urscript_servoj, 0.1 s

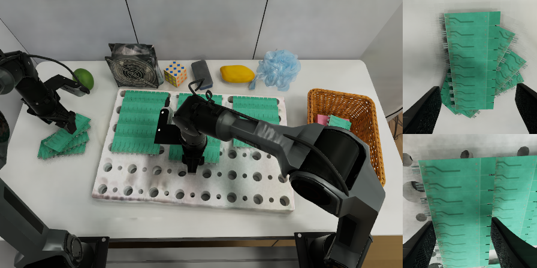R joints 54 115 -84 -5 59 -30, 262 14 75, 9 0 -100, 99 -9 9, 60. L joints 16 118 -84 3 67 38, 357 404 68, -11 0 -99, -44 -89 5, 79. Camera -17 2 730, 45 -1 -89, -2 -100 0
servoj([0.9453, 2.0100, -1.4594, -0.0937, 1.0364, -0.5273]) # right
rq_move(102) # right
servoj([0.2740, 2.0520, -1.4646, 0.0489, 1.1664, 0.6679]) # left
rq_move(52) # left

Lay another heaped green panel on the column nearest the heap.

servoj([0.9304, 2.0181, -1.4660, -0.0951, 1.0316, -0.5413]) # right
rq_move(115) # right
servoj([0.2680, 2.0852, -1.4779, 0.0545, 1.1580, 0.6675]) # left
rq_move(51) # left
